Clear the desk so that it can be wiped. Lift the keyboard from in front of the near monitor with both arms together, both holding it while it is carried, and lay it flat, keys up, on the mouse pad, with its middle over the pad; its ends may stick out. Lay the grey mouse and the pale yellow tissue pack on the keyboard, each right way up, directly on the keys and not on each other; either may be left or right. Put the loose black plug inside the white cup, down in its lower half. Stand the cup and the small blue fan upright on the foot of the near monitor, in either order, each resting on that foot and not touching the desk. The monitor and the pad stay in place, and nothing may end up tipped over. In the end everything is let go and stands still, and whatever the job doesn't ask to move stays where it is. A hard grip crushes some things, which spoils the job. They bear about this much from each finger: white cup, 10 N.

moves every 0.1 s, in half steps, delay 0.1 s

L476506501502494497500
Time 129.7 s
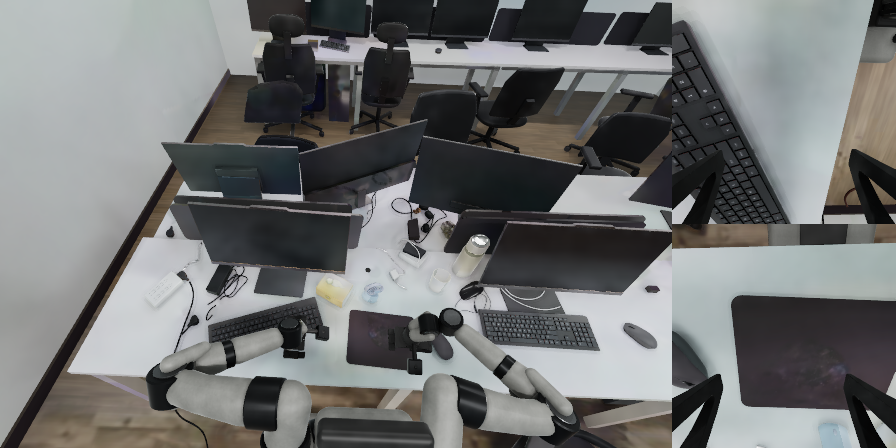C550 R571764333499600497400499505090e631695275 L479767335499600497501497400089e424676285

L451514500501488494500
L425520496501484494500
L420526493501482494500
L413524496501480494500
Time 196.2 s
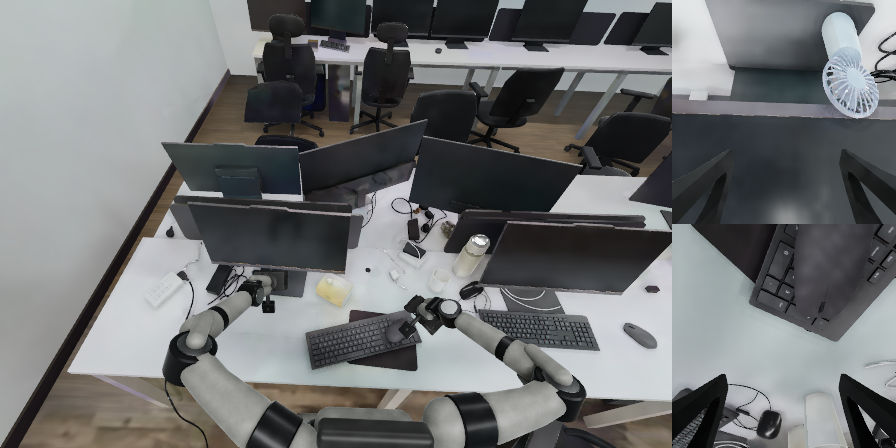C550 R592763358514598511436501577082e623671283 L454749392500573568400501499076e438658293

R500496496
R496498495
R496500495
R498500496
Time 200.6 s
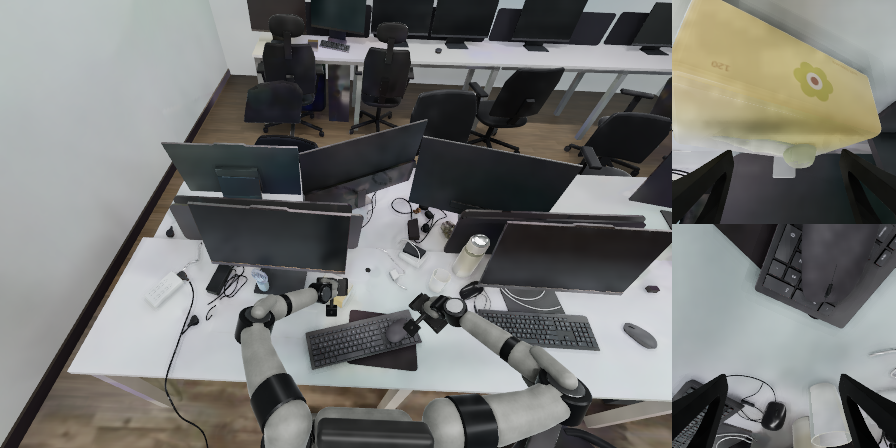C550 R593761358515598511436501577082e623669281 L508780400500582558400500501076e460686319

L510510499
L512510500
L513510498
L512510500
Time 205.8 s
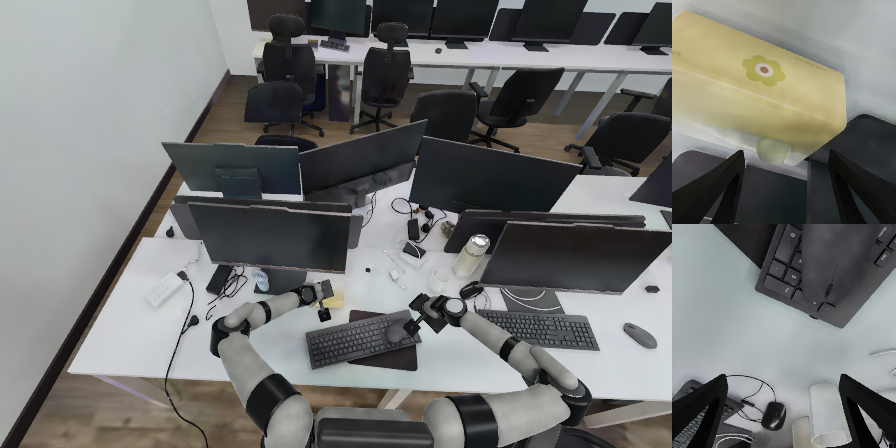C550 R593761358515598511436501577082e623669281 L494778392508588546405521477056e447684312

L463498515497526479492
L464498516495524481492
L474498512497514489492
L481496512499512490492
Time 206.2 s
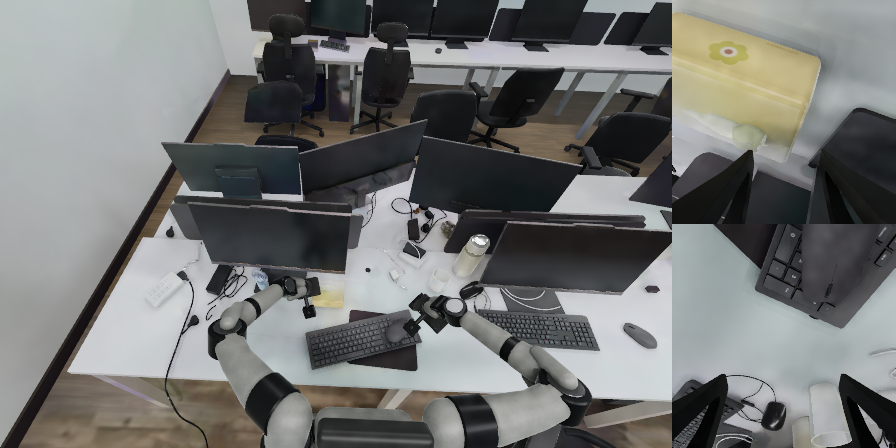C550 R593761358515598511436501577082e623669281 L486779394525588541406531489044e446685312

L492494509498516487492
L480496513497514489492
L484496511498510492492
L494498506500510493492
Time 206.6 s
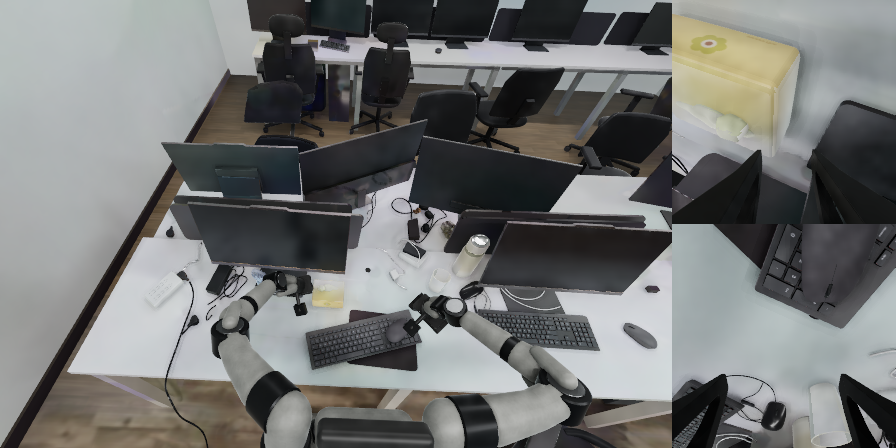C550 R593761358515598511436501577082e623669281 L484779395535587535408539497032e447687313

L499496506500510493492
L492496509500508493492
L489494510500508493492
L493496507500508493492
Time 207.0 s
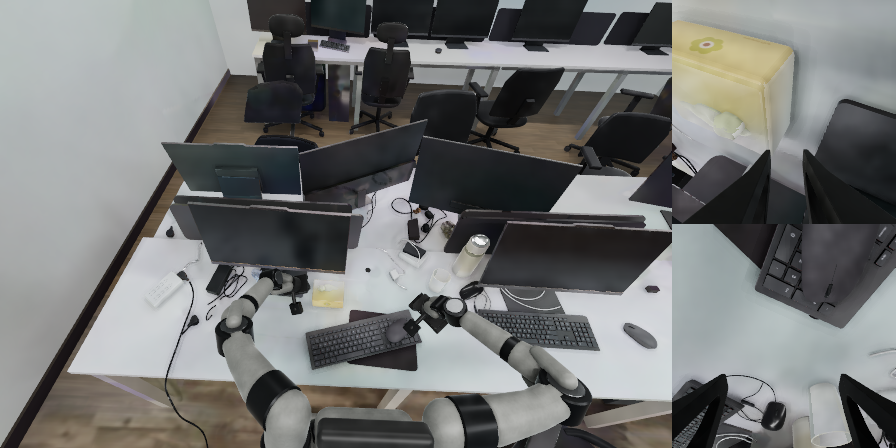C550 R593761358515598511436501577082e623669281 L483779395542585532410544502020e449688314

L497496505499504497492
L501496506501502498493
L501494506502502501494
L501494506502502501495
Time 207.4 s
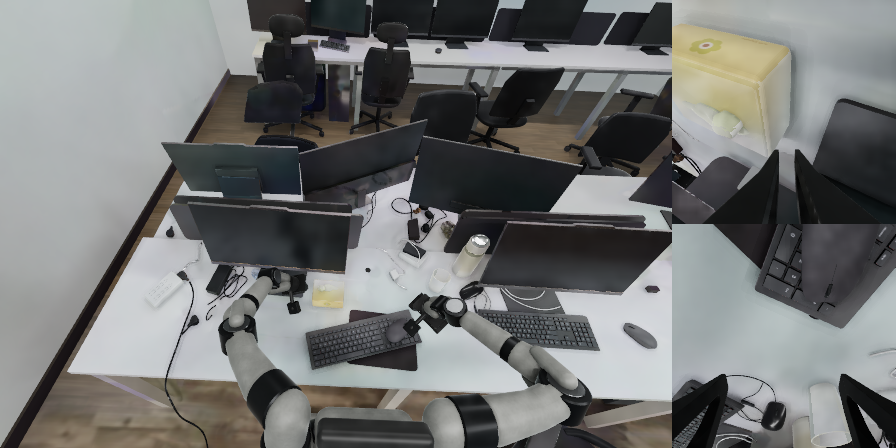C550 R593761358515598511436501577082e623669281 L483779395544584531411545504008e450690315

L499494506502500501495
L499496506502500501495e494504499
L498496503
hold
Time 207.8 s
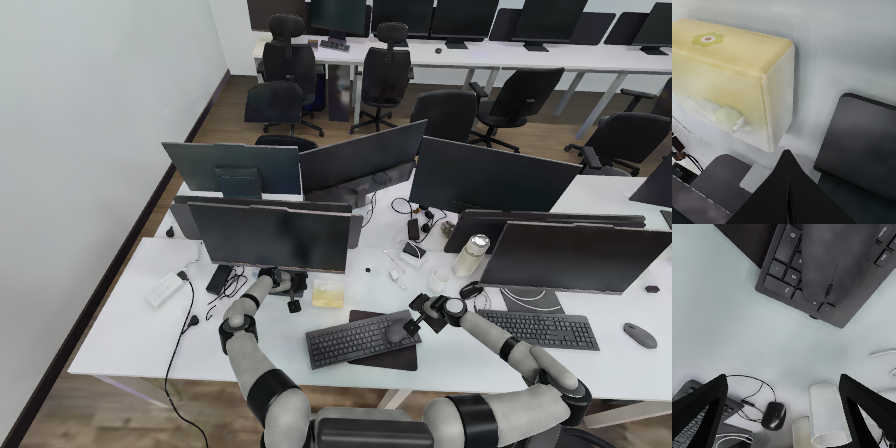C550 R593761358515598511436501577082e623669281 L483778397545584532411546505000e450690315

L496504495
L496500502500500500506
hold
hold
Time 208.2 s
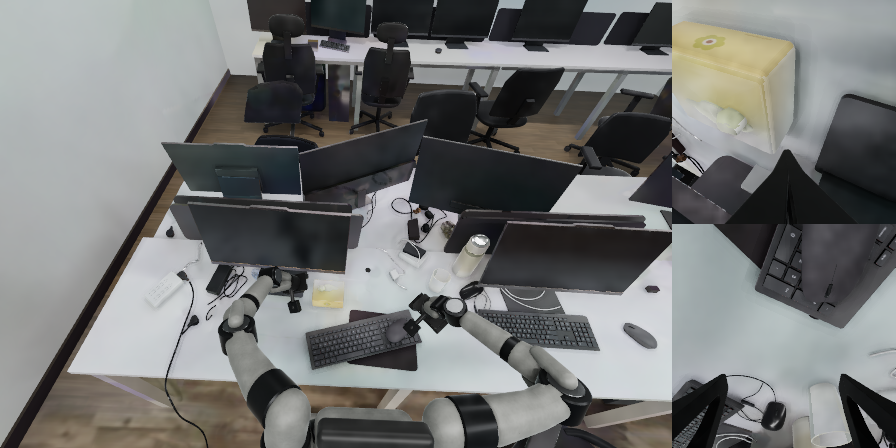C550 R593761358515598511436501577082e623669281 L483778396544584531411545505000e450690315

hold
hold
hold
R493504507501500503500e499506506
R472512530502506508500e493520526
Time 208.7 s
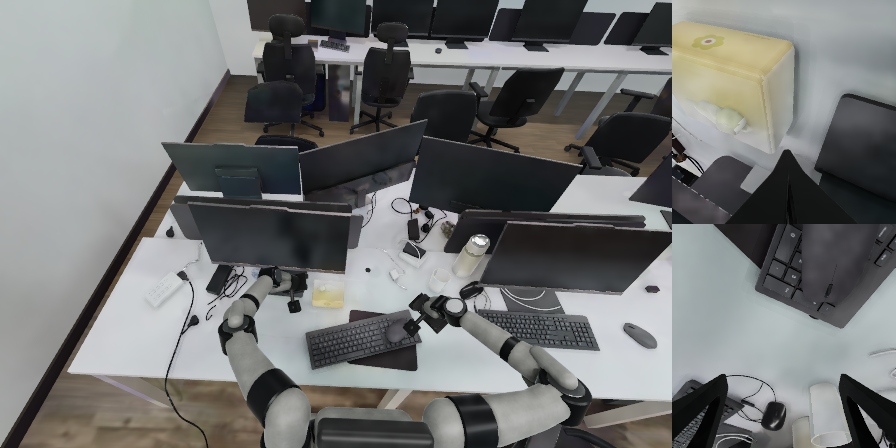C550 R593761358515598511436501577082e622671283 L483778396544584531411545505000e450690315

R442524560502514520500e486542553
R403538584502520532500e475568579
R370550591498526541500e461586589
R345556590493532550500e448602592
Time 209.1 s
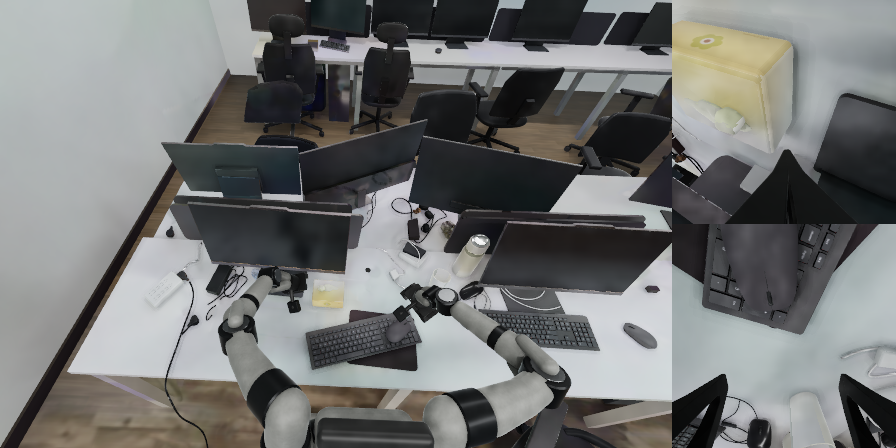C550 R582765371501599512446491584082e619678291 L483778396544584531411545505000e450690315

R326554583486538557500e432610587
R319552569481540561500e422612576
R322550552475542560500e415606561
R333546533470540557500e415596546
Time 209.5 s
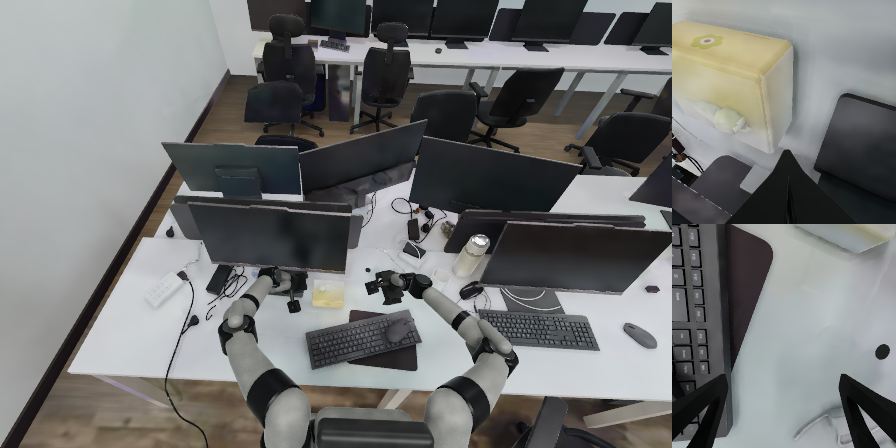C550 R548774390462592507481485597082e605698308 L483778396544584531411545505000e450690315

R355536518471534550500e421578533
R387526508476526539500e438558520
R429518501482516524500e460536511
R468510499491508511500e481516505
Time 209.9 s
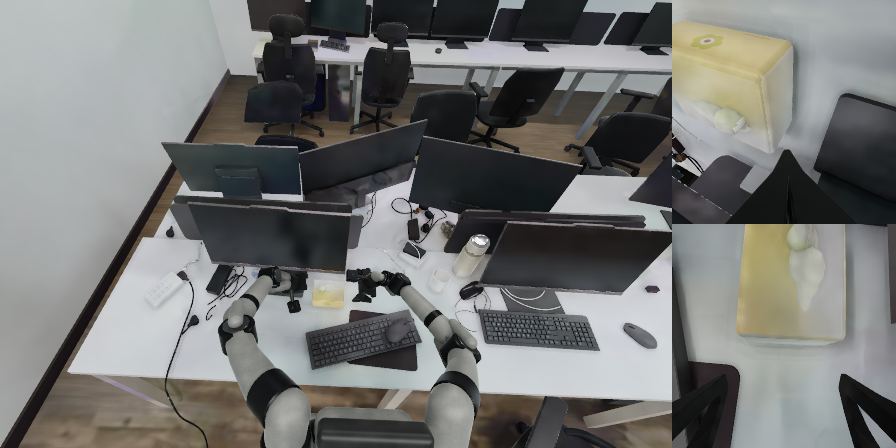C550 R526779392439580502502499600082e594710313 L483778396544584531411545505000e450690315

R491504499
hold
hold
hold
hold
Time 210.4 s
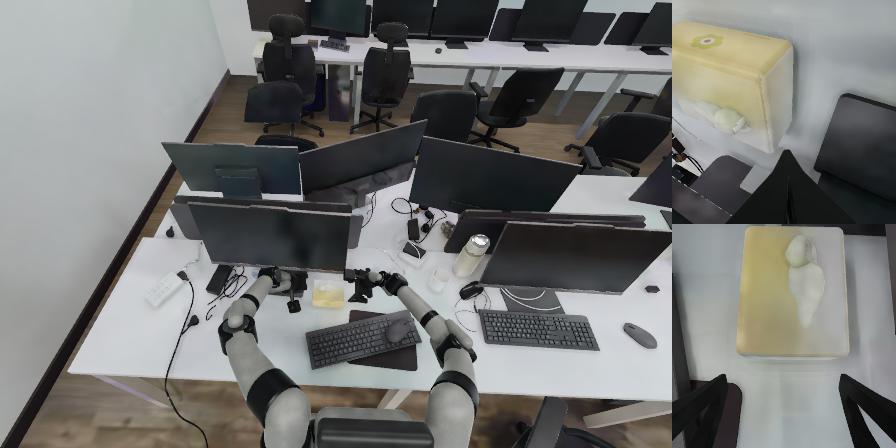C550 R525779392439579502503500600082e592711314 L483778396544584531411545505000e450690315

hold
hold
hold
hold
hold
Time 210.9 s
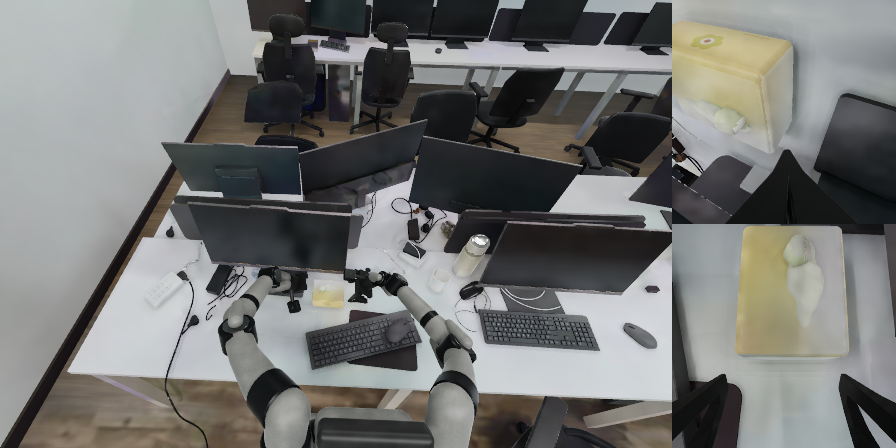C550 R525779392438579502503500600082e592712314 L483778396544584531411545505000e450690315

hold
R500504500500500500495 L502512501500500500508
R500508500500500500495 L506522501500502500500
R500508500500500500495 L511528502500504500500
R500510500502502501495 L516530501
R500510500503502499495 L513528501e505532503
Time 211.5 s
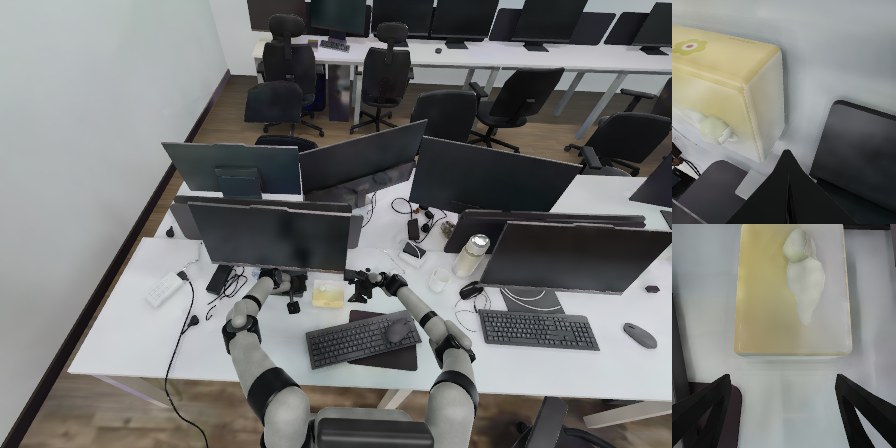C550 R525781392438579502505501600075e592712314 L482782397544584531411544506000e451693316

R502512497501500498495 L510532499e503534499
R502510497500500500495 L509530494
R501518498500500500495 L511524493
R499530497501500498495 L513512501
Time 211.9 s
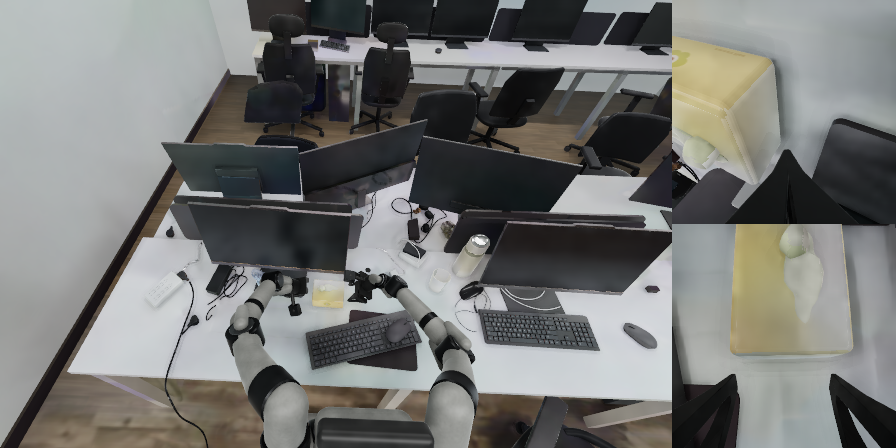C550 R525783392438579503507501600066e591714313 L484788396545584530411545506000e453698317

R497532498501498498495 L512508503
R494522499502498501495 L510506504e493518496
R487516502502498501495 L512504503e490518494
R483516501502498501495 L520504494
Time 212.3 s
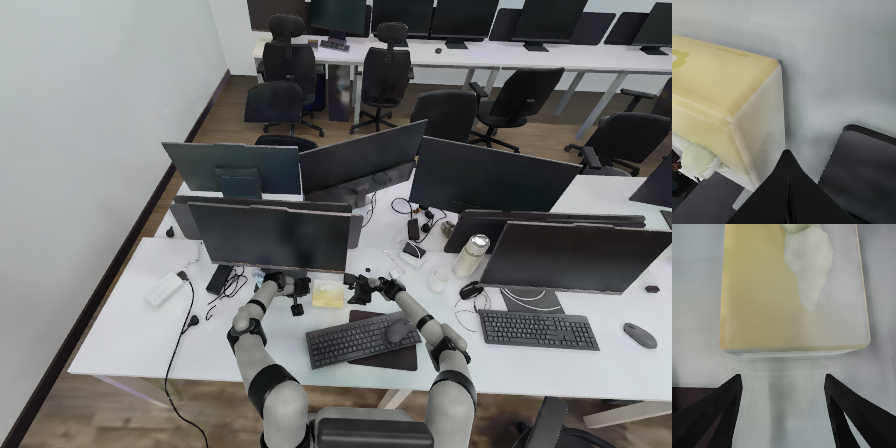C550 R525788392439579503507501600060e590716313 L486788398545583531411546507000e453700317

R472508499502496501495 L519504493498502499500
R469498500503496502495 L519498495
R469490500503494502495 L525496497500502496500
R469488497502494504495 L533494497499504494500
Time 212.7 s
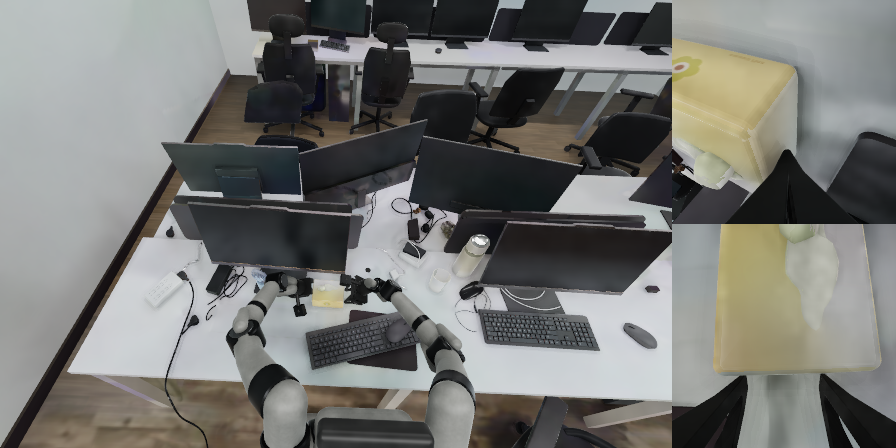C550 R521790392438578503506501600051e587717314 L488788397545584531411546507000e452701316

R474490496502494504495 L527496498
R482492496502494504495 L525498497e498512496
R483482489502496504495 L524486491e483504489
R483472482502496504500 L525478483
